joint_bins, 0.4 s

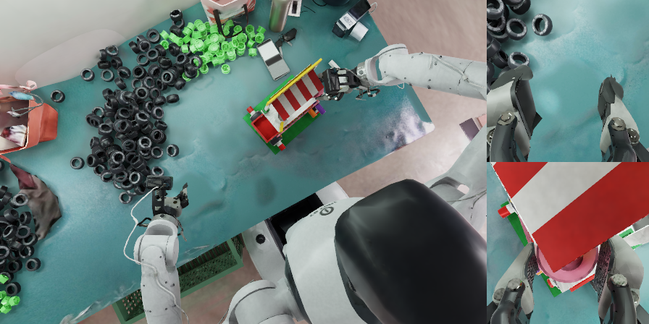R joints 42 -37 -75 -97 -18 -31 -17, 431 -217 228, 26 75 -61, 94 -33 0, 53. L joints 125 -24 -121 -125 22 -10 -47, 369 341 257, 56 -32 -76, -50 -87 0, 56. Camera 296 130 1265, 4 -2 -100, -48 -88 0

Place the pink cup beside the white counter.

126 126 129 129 129 129 129 26 128 128 128 128 128 128 128 120
